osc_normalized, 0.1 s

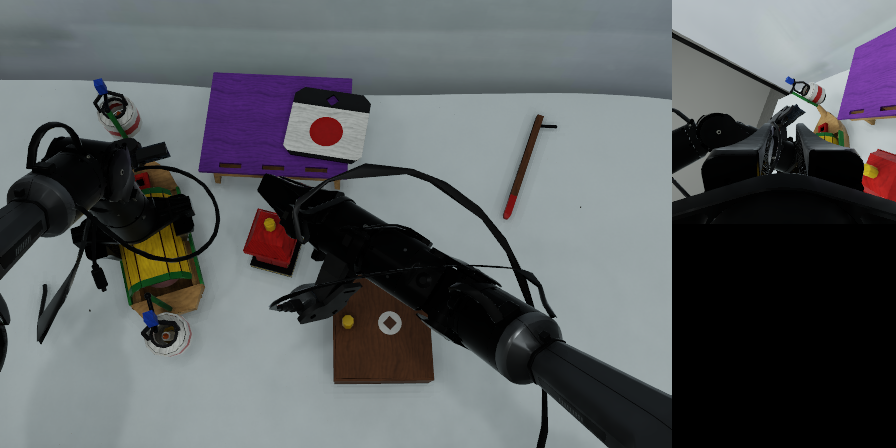R 410 92 236, 56 80 -22, 31 -45 -84, 19. L 409 280 52, 0 2 -100, -36 93 2, 82. Camera 163 18 791, 36 2 -93, 6 -100 0

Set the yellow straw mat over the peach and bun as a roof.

[0.000, 0.000, 0.000, 0.000, 0.000, 0.000, 0.61, -0.001, -0.001, -0.002, 0.000, 0.000, 0.000, -0.59]
